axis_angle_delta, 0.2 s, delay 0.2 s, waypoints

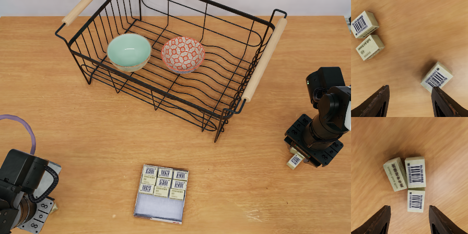R 285 -297 48, 8 0 -100, -72 -69 -5, 40. L 167 296 47, 31 19 -93, -32 -90 -29, 45. Camera 0 -9 721, 49 0 -87, 0 -100 0

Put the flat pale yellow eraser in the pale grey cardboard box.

right position: -0.1 0.0 0.0; rotation: -0.23 -0.50 -0.84 0.4
left position: 1.9 -1.9 0.2; rotation: -0.07 0.41 -0.91 30.6; gripper: 4.5
